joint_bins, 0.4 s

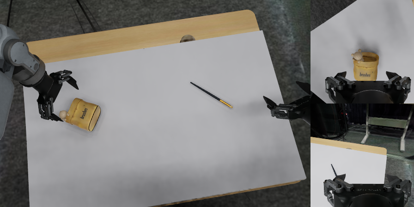R joints -97 59 40 105 22 -23 -19, 420 -339 149, 78 22 -59, 26 -96 -2, 102. L joints 28 -55 11 -57 -159 21 -86, 489 240 97, -18 -30 -94, 86 -50 0, 102. Camera 97 63 1137, 32 -6 -94, -17 -99 0

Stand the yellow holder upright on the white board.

128 128 128 128 128 128 128 255 131 120 132 138 136 130 140 255
